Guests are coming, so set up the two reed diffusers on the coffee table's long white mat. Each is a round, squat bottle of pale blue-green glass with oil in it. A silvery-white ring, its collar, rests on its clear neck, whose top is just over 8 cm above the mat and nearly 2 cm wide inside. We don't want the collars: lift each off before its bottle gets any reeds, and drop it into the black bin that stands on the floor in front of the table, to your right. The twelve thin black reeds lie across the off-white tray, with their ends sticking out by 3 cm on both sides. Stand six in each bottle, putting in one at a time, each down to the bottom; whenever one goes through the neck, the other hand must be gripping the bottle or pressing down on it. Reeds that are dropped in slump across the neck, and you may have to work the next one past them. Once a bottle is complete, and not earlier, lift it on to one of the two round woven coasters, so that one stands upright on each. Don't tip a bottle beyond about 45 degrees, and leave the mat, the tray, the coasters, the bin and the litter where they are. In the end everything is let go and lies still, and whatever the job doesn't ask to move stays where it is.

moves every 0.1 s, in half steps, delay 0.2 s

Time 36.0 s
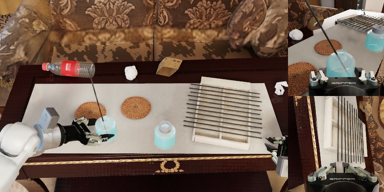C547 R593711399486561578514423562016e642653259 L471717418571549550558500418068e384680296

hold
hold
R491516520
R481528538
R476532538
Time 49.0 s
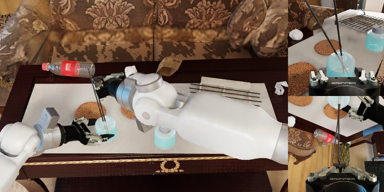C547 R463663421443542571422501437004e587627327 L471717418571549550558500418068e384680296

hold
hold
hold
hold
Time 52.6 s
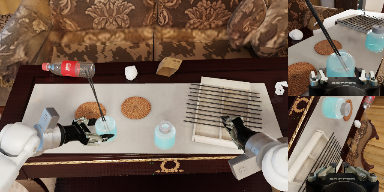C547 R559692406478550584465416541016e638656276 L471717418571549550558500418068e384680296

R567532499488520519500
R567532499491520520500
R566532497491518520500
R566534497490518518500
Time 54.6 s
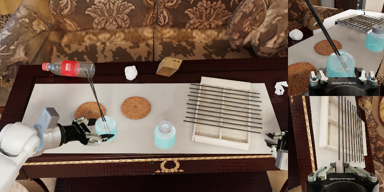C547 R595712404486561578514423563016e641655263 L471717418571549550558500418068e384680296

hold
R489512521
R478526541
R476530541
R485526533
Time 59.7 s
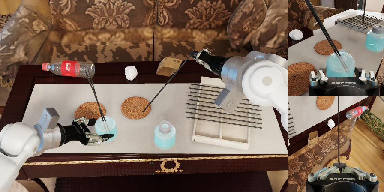C547 R532652435460540583423436494002e619649307 L471717418571549550558500418068e384680296

R431458490514482484499
R429464487512482486499
R434466488512484486499
R431466486514484484499
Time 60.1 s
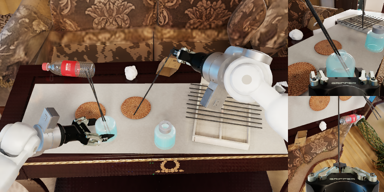C547 R518648433455539580418447479002e614647312 L471717418571549550558500418068e384680296

R432468485513484483499
R429472483511484484499
R430470484512484486499e467484523
R430474484512484486499
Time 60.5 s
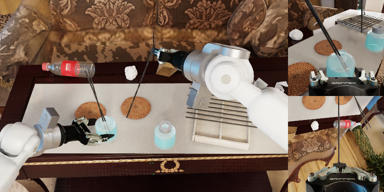C547 R504645430450538578416459466002e609644317 L471717418571549550558500418068e384680296

R429476487512484486499
R429478487514484484499
R429482487512484486499
R434486488511486487499
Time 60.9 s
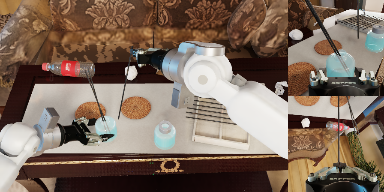C547 R489643427445538574416472453002e602641322 L471717418571549550558500418068e384680296

R446486493509488488499e471458510
R457486495508490490499e477454505
R479484501506496494499
R483488499506496494499
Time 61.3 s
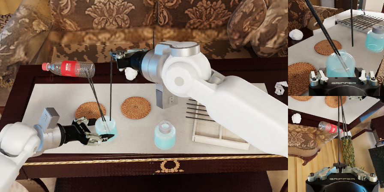C547 R476643425442540571419482444002e595636325 L471717418571549550558500418068e384680296

R479488496506494494499
R475486494505494497499
R482486497505496497499e491464496
R485486498505498497499e492460495
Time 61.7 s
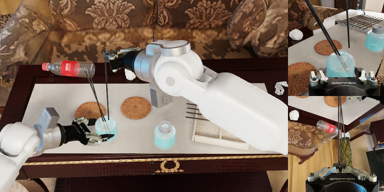C547 R472643424441540570421487440002e593633325 L471717418571549550558500418068e384680296

R487484498504498495499
R484488496504496495499
R485486498505496497499
R492486498
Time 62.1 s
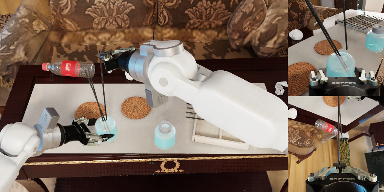C547 R469643424440541569422490439002e591629325 L471717418571549550558500418068e384680296

R497486499e499476494
R500486500e500476493
R500484500
R499486498
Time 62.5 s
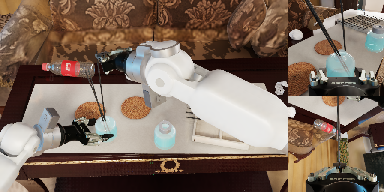C547 R467644424440540569422491437002e590627325 L471717418571549550558500418068e384680296

R499484498
R499488498
R500494500
hold
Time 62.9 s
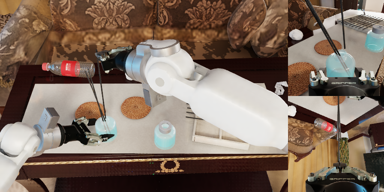C547 R467642424440540569422492437002e590626325 L471717418571549550558500418068e384680296

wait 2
R498502504
R494504509
R492510507
R494514506
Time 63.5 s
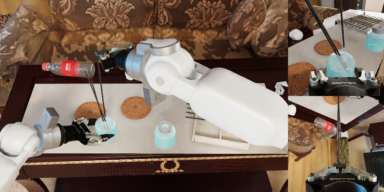C547 R467642424440540569422492437002e590625325 L471717418571549550558500418068e384680296

R498520504
R497526499e501494497
R498532497e502496499
R500522496
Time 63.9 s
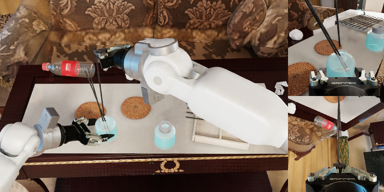C547 R466643425440539570422492437002e589625325 L471717418571549550558500418068e384680296

R501512497
R501516497
R501522497
R499526498
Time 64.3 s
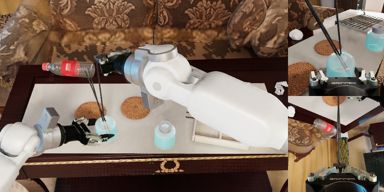C547 R466646425440539570422492437002e589625325 L471717418571549550558500418068e384680296

R501532497
R501534497
R501532497
R502532499
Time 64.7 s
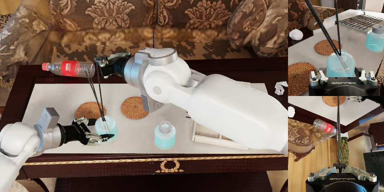C547 R466647424440539570423492437002e590626325 L471717418571549550558500418068e384680296

R502532499
R499534498
R498532497
R501532497
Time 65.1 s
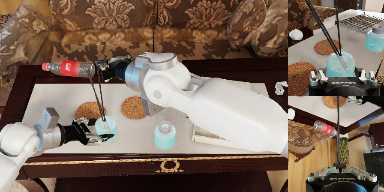C547 R466650424440539570423492437002e590627325 L471717418571549550558500418068e384680296

R501532497
R501534497
R500534496
R500532496
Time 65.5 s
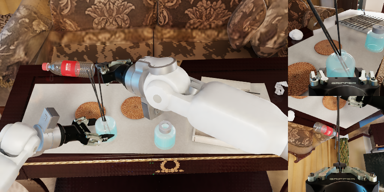C547 R466653424440539570423492437002e590628325 L471717418571549550558500418068e384680296

R501532497
R501532497
R501532497
R500532496
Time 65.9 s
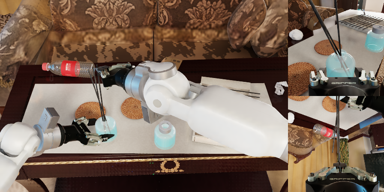C547 R466656423440539570423492437002e591629326 L471717418571549550558500418068e384680296

R501532497
R501534497
R501532497
R500532496
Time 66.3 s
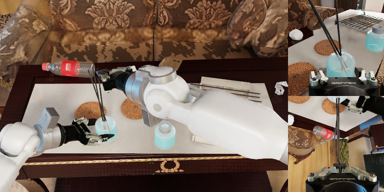C547 R466659423440539570423492437002e591630326 L471717418571549550558500418068e384680296

R501526497
R501522497
R502518499
R501518497
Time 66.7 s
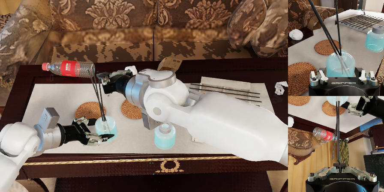C547 R466661423440539570423492437002e591631326 L471717418571549550558500418068e384680296

R499518498
R499518498
R500512500
R500506500
hold
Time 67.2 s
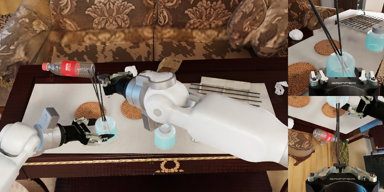C547 R466662423440539569422492437002e591632326 L471717418571549550558500418068e384680296

hold
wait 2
R500500500500500500515
R500500500500500500515
R500500500500500500511
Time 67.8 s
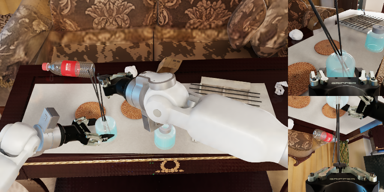C547 R466663423440540569422492437004e591632326 L471717418571549550558500418068e384680296

hold
hold
hold
hold
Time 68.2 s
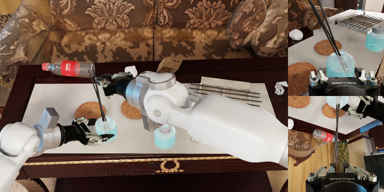C547 R466663423440540569422492437016e591632326 L471717418571549550558500418068e384680296

R517486482499502503500
R536472466
R552474466495508510500
R559478474493514516500
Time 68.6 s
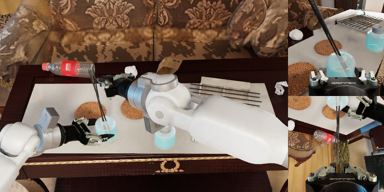C547 R469663420440540570422491438016e594633325 L471717418571549550558500418068e384680296

R561494481490516518500
R562514486486518520500
R564522489486518520500
R563522488486518520500
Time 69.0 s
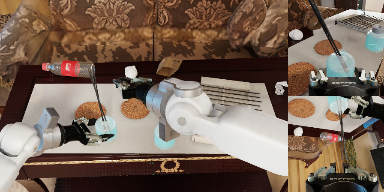C547 R482661417444538573417478448016e605635319 L471717418571549550558500418068e384680296

R564520489487520522500e542542470
R563518488487518522500e541542468
R563522488485518521500
R565518491486520520500
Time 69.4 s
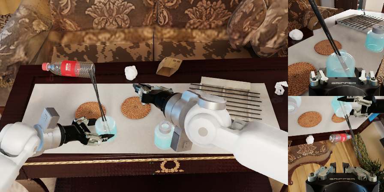C547 R495665415449537578415461463016e613642313 L471717418571549550558500418068e384680296

R564520489487520522500
R564522489487518522500
R565522491486518520500
R565522491486520520500
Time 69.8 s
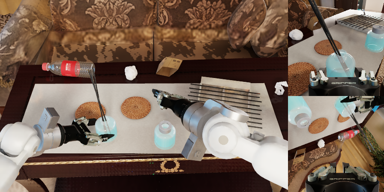C547 R509669414455538581419446480016e621647306 L471717418571549550558500418068e384680296

R563522492486520520500e527528463
R563524492486518520500e525528461
R564524494489518521500
R564524494488518519500
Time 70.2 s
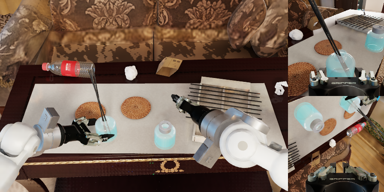C547 R523674413461540583426433497016e627651298 L471717418571549550558500418068e384680296

R561528493488518519500
R562524495488518519500
R561528493488518519500
R563524497489518521500
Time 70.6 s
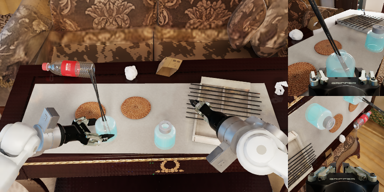C547 R536680412467542584437424513016e631654290 L471717418571549550558500418068e384680296

R562528495488518519500
R567528499490520518500
R564528498488518519500
R566530497488518519500
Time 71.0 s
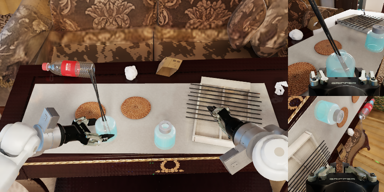C547 R549686411472545585451418528016e635655283 L471717418571549550558500418068e384680296

R568528501490520518500e511514468
R566532500489518516500e508514471
R564532498487518517500
R568530501490518518500
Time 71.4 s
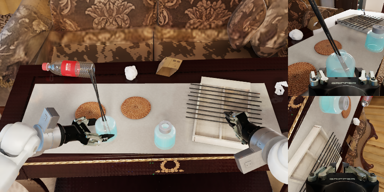C547 R562693410476549584466415540016e637657276 L471717418571549550558500418068e384680296

R568530501490518518500
R567534499489520516500
R567530502490520518500
R566530500490518518500
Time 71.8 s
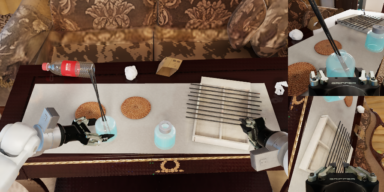C547 R575700409480554582483416551016e639657271 L471717418571549550558500418068e384680296

R566528500490516515500
R552522501491514512500
R543518502495512510500
R526508501497506507500
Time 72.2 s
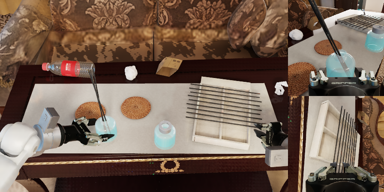C547 R587706409483558580500419559016e640657268 L471717418571549550558500418068e384680296

R523508500496506505500
R521508499497506507500
R522508501499506505500
R521508499498506504500
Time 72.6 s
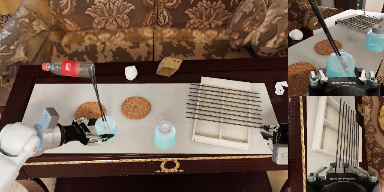C547 R592709409484560579507421561016e640657267 L471717418571549550558500418068e384680296

R517506501498504504500
R517504501498504504500
R516504500498506504500
R516504500498506504500
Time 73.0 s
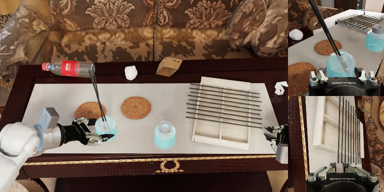C547 R595711409484560578511422562016e640657266 L471717418571549550558500418068e384680296

R512502500
R507500500
hold
hold
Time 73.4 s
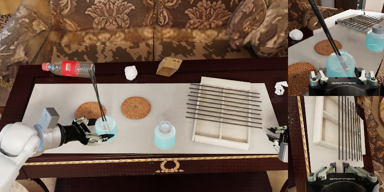C547 R597712409486561578513423563016e640657266 L471717418571549550558500418068e384680296

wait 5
R489512521
R479526539
R475530539
R483528534
R490516522
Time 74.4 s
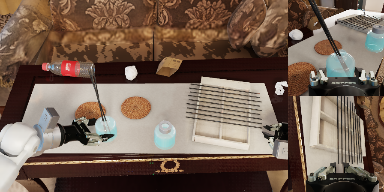C547 R595714414485561578514423563016e639659270 L471717418571549550558500418068e384680296

R494512513
R499506505500500500485
R498504501500498500485
R500502500500498500493
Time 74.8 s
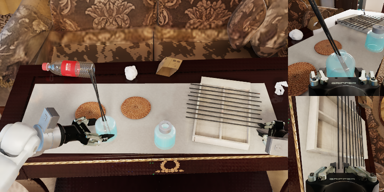C547 R593717418485561578514423563012e637661275 L471717418571549550558500418068e384680296

hold
hold
hold
R499454503504492491499
